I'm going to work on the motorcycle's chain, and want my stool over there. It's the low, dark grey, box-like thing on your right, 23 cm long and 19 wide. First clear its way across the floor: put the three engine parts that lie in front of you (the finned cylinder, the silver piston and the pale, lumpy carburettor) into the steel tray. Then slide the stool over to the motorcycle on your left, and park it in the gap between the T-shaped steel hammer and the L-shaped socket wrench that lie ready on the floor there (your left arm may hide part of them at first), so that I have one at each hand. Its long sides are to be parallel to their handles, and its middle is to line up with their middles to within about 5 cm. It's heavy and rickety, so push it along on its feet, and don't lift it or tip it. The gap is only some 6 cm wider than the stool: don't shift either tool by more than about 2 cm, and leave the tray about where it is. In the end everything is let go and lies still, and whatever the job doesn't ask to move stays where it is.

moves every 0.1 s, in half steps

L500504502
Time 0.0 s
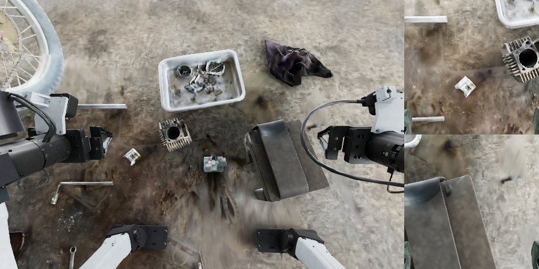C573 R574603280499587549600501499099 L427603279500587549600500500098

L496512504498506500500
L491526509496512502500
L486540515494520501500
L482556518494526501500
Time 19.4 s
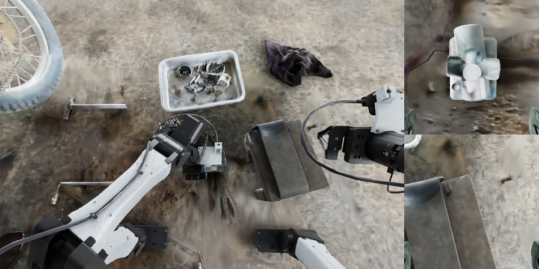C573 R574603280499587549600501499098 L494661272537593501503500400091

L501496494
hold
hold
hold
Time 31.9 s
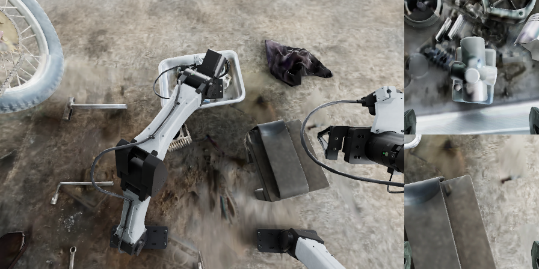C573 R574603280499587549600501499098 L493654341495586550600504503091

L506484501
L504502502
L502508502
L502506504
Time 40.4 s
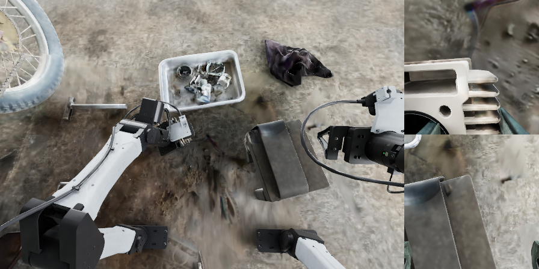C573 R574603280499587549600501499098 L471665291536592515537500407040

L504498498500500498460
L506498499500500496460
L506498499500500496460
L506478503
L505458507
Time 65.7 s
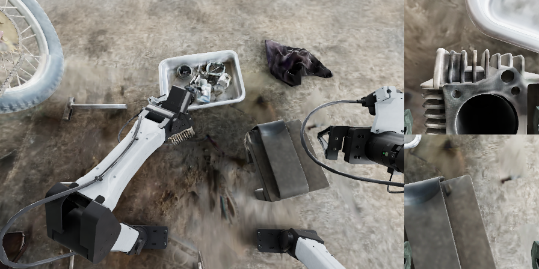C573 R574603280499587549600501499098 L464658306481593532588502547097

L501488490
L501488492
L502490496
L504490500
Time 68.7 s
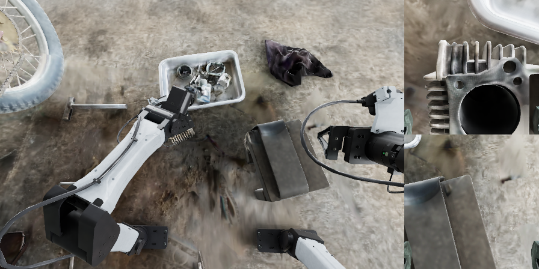C573 R574603280499587549600501499098 L465658304482594530589503545097

L501528494492500503500
L499528494492500503500
L499528494490500503500
L499526494492500503500
L500524496492500503500
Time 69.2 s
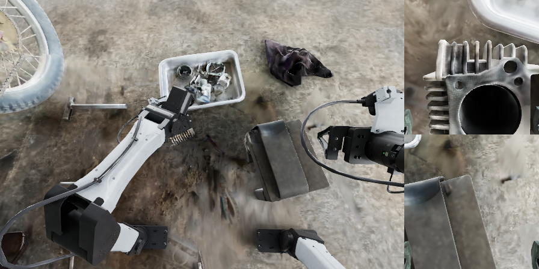C573 R574603280499587549600501499098 L465658304482594530589503545097

L500526496492500503500
L499524494492500503500
L497524490492500503500
L495524489492500503500
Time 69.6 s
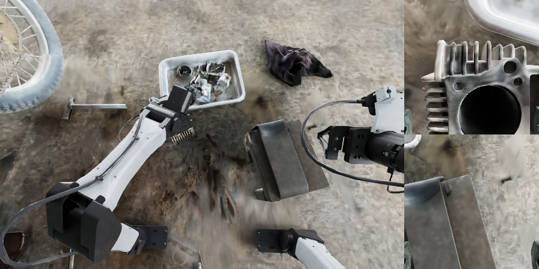C573 R574603280499587549600501499098 L465658305482594530589503545097

L495524489492500503500
L495524489492500503500
L495524489492500503500
L495524489492500503500
L497510492492500503500
L497498494492500503500
L506478503494500499495
L513460511496500496495
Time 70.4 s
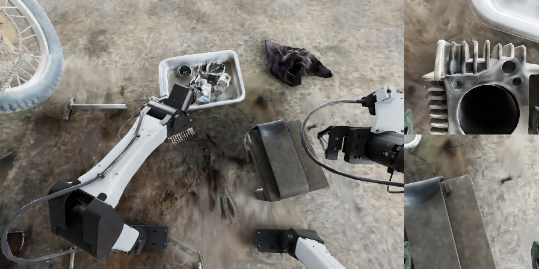C573 R574603280499587549600501499098 L465658304480595525589507545094

L528462521499500488477
L539464533504500482479
L541474531504500480490
L534480522502500482500
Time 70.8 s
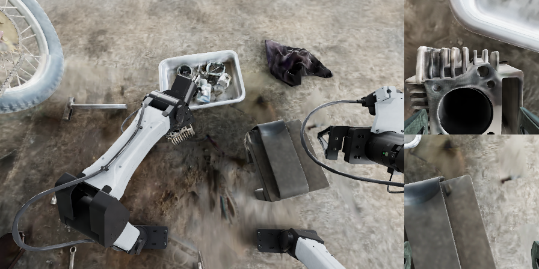C573 R574603280499587549600501499098 L469656308485596524589502545072

L528484515504500484485
L526484515504500484485
L525484515504500486493
L526484517506500487500
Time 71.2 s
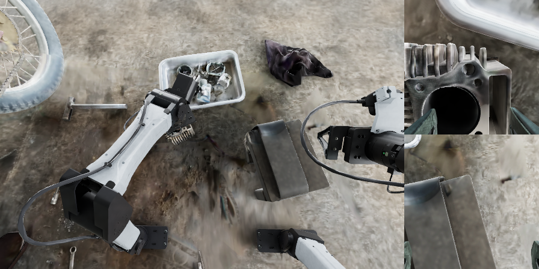C573 R574603280499587549600501499098 L472657309490597522590500545058

L524484519506498487500
L524484521506498487500
L520482518507500489500
L516480516507500491500
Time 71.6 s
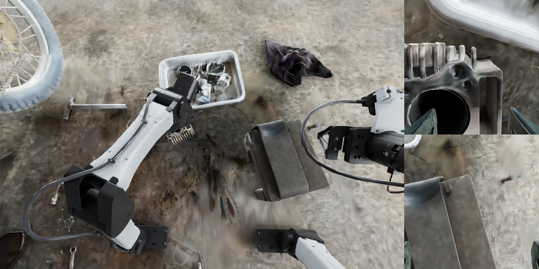C573 R574603280499587549600501499098 L473658309492597521589497545058

L513476513507500493500
L511478513507500493500
L511478511507500493500
L509478511507500495500
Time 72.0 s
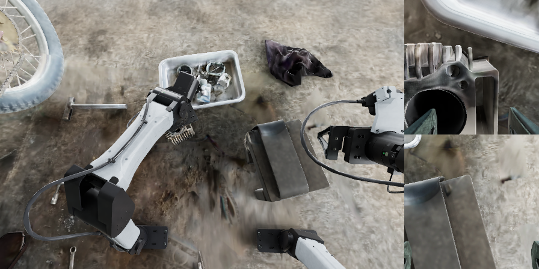C573 R574603280499587549600501499098 L474657310494598521589496545058

L507478511507500495500
L505482509506498497500
L504488504
L502490502
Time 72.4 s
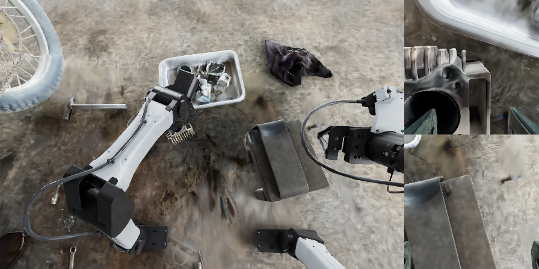C573 R574603280499587549600501499098 L475656311495597523589494545058

L500490502
L500490500
L500490500
L500490500
L500490500
L500492500
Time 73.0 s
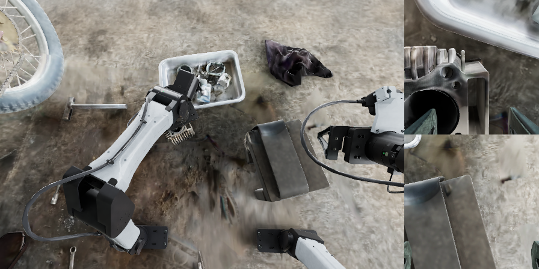C573 R574603280499587549600501499098 L475656311495597523589493545058

L500494500
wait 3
L498512500496500502500
L498522500494500503500
L496534498492500503500
L496548496487500505500
L494560495485500506500
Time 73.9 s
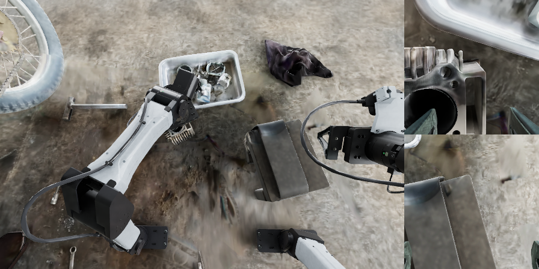C573 R574603280499587549600501499098 L475655311495597524589493545058

L495568493483500508500
L495564493483500508500
L495558491485500506500
L495554493485500506500
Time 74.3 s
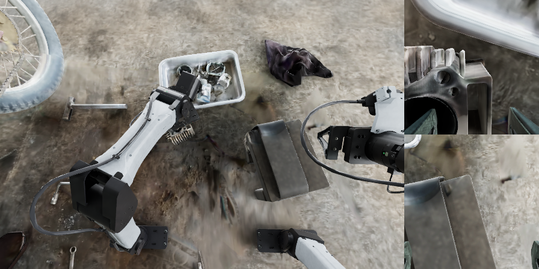C573 R574603280499587549600501499098 L475660311494598521589496546058

L493554491485500506500
L493556491485500506500
L495554491485500506500
L493552491485500506500
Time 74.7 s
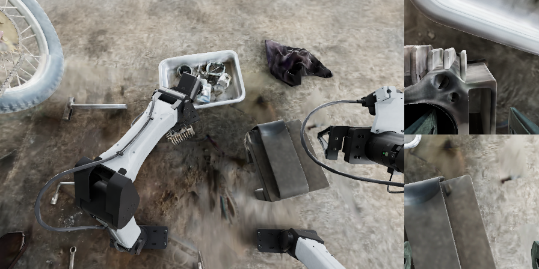C573 R574603280499587549600501499098 L475662311493598518589498546058

L495548491487500507500
L495540491489500505500
L495536493489500505500
L495536493489500505500
L495536493489500505500
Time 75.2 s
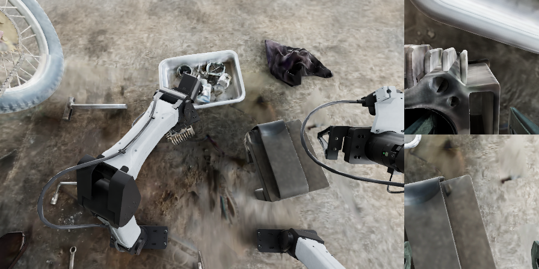C573 R574603280499587549600501499098 L475664311492598517589499546058

L495536493489500505500
L495528493492500503500
L496516496
L496506496
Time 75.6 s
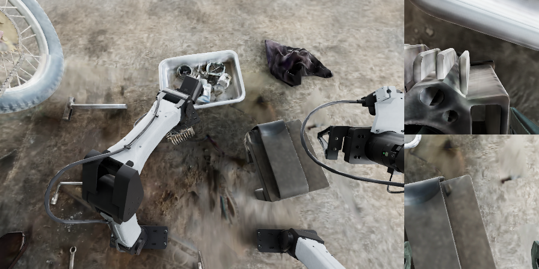C573 R574603280499587549600501499098 L475667310491599514589501546058

L496506496
L496506496
L496506496
L496506496
L498506496
L498506496
L498506496
L498506496
L498506496
L498506496498502502488
L498506496498502502488
L500502496498500500494
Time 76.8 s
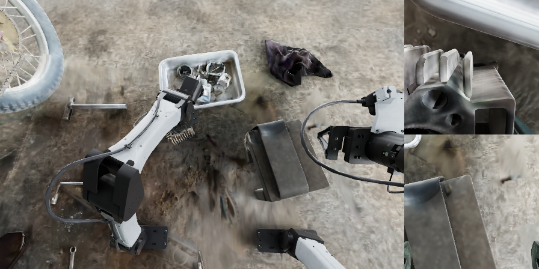C573 R574603280499587549600501499098 L474668310490599514589503545047

hold
hold
hold
L502500498500500498460
L502500498500500498460
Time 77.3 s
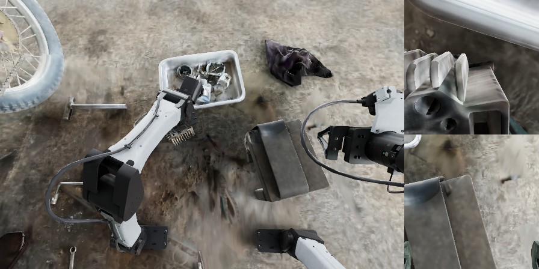C573 R574603280499587549600501499098 L475668310491599514589502545039

L500500498500500500461
L498500496498500500461
L498500498500500500461
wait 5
L498494498
L498486498
L500478500
L502468500
L502468502
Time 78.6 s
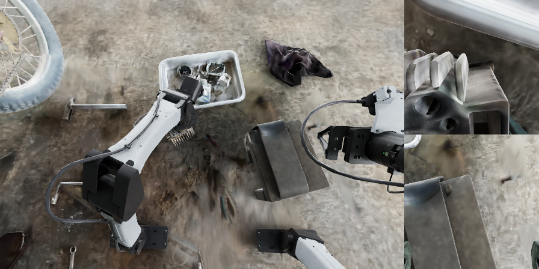C573 R574603280499587549600501499098 L475668310491599513589503545039

L502470502
L503468512
L503468512
L503468512
L503468512
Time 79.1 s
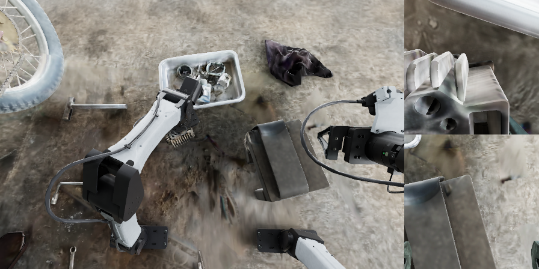C573 R574603280499587549600501499098 L474668308491599510589504545039

L502470516508500499490
L502470522510500499490
L503470525512500499490
L503470525512500499490
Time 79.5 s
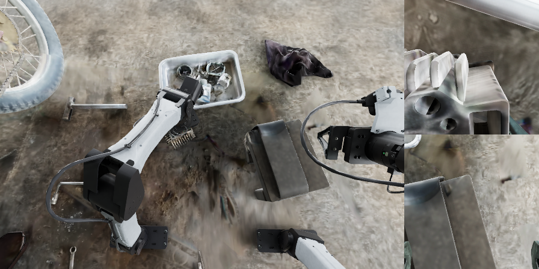C573 R574603280499587549600501499098 L475667307491599508589504545039

L502474522512500501490
L498480516510500501490
L495486509508500503490
L493488505506500503490
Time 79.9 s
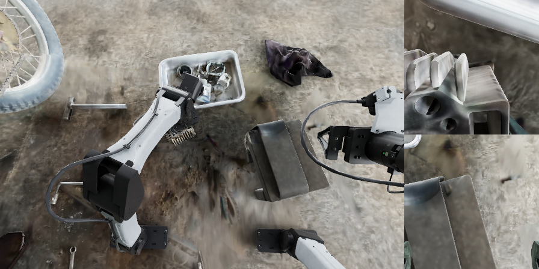C573 R574603280499587549600501499098 L475666309492599511589502545039

L496488504
L496490504
L498490502
L500490502
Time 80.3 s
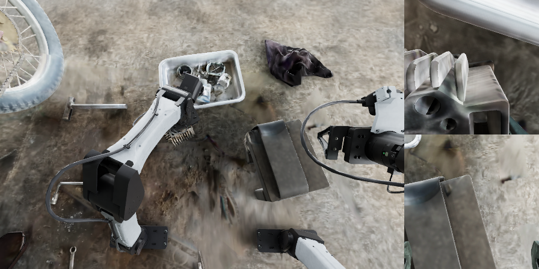C573 R574603280499587549600501499098 L475666309491599511589503545039

L500490500
L500490500
L500492500
L500492498
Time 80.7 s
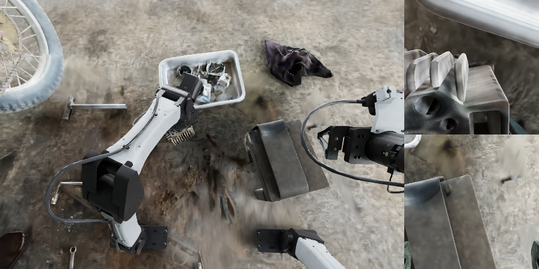C573 R574603280499587549600501499098 L475665310491599512589503545039

L500496498
hold
L498504496
L498504496
L498504496
L498504496
L498504496
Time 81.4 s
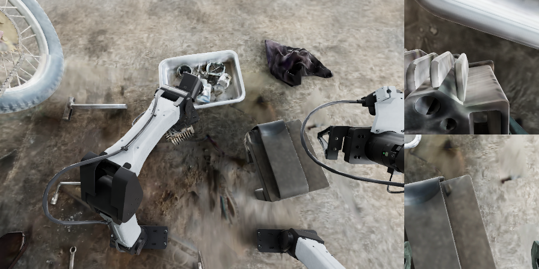C573 R574603280499587549600501499098 L475664310491599513589502545039

L498504498
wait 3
R506510501496506504500 L500486500
R514520504491512509500 L500472500502502502490
R524536505484520516493 L502448502504506502490
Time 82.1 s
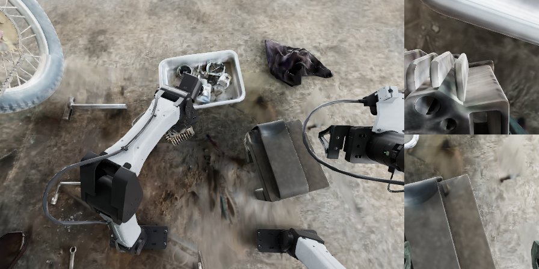C573 R575604280500588547600502496097 L474664309490599511589504545039

R527550507477528524493 L501422508508508501490
R527556507475532527492 L508402519514508500490
R527558507475534529495 L511392527518510498490
R528558505475536529493 L510404537520514500490
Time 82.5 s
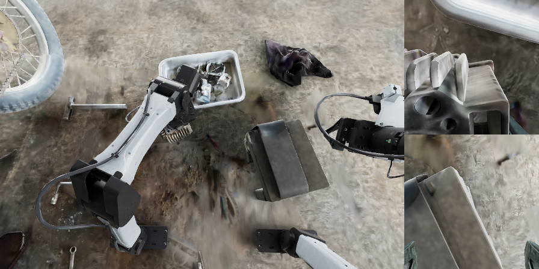C573 R582612282497593536597512479086 L474652309490599514591503541039

R526558505475536529495 L511418547518520502490
R524558505474536531493 L511448562518526502490
R525558507474536531495 L512472576518530502490
R523556507477536530493 L509502580513530506490
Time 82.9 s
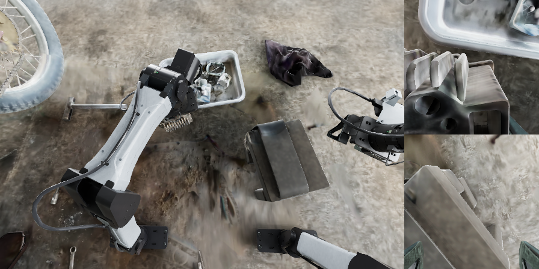C573 R588621282489596524589520459077 L476641315493596525596499530039

R523552509477536530495 L509520585509530507490
R521548506477536530493 L502530589507530507490
R521546508477536530495 L500530593509530507490
R521540512479536528493 L502522591511530505490
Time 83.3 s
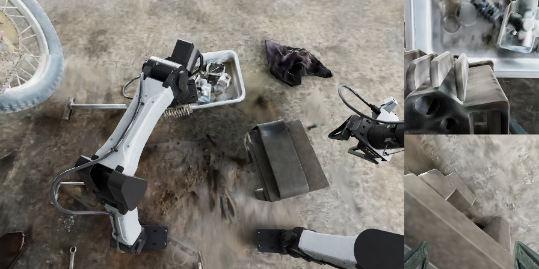C573 R592631283479597512576525440068 L476643326495595530599501516039

R519538514481538526495 L508516591514530504490
R515538514481538526493 L510514592514532502490
R513538511479538526495 L512516592514532500490
R513542511479538526494 L510526590514532500490
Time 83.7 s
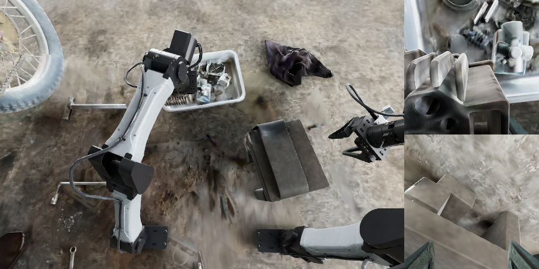C573 R596639284468595505561525425060 L477644337498593537600501501039

R513548513479538526500 L509536585514532500490
R509552513477538528495 L509548567506524501490
R505554513477538528500 L508558553498516500490
R499554510477538528494 L508562539494510497490
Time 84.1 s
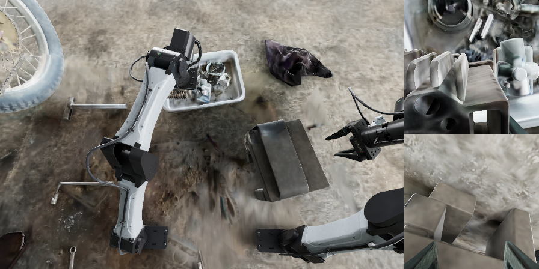C573 R598649284457590500543521412053 L477650345500593538600503491039

R495554509477540528500 L509566529494506495490
R489556507477540528495 L505566525494504495490
R485560504475540529500 L503564525496502496490
R482560502475538529494 L502566522494502497490
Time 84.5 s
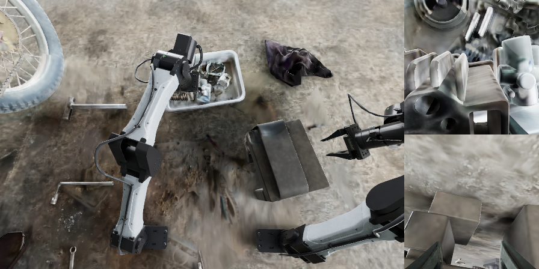C573 R597657285446584499524514404046 L478657346501594535599503489039

R484554502477534526500 L500566518494502497490
R484546500479530522500 L500564516492502497490
R488530501484522516500 L500546514
R488528499486518515500 L500538516
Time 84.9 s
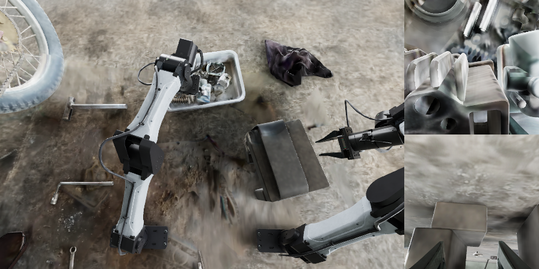C573 R596663285439580499511507401043 L478663346501595531599503489039

R490526499488516515500 L502530518
R490530499488516515500 L500528518
R490530497488516515500 L500532518
R488530497488516515500 L500536516
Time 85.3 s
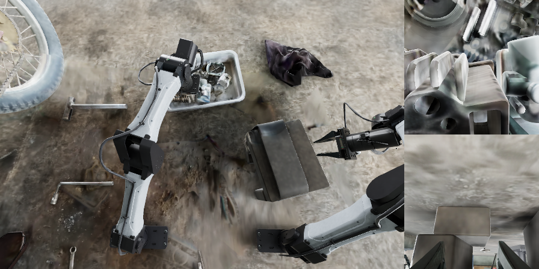C573 R595666285436577500505504400043 L478664347501594533599503488039

R488528497488514515500 L499540510494500497490
R490524497489512513500 L499536508494500497490
R492520497491508509500 L499532512
R494514497493506507500 L500524516
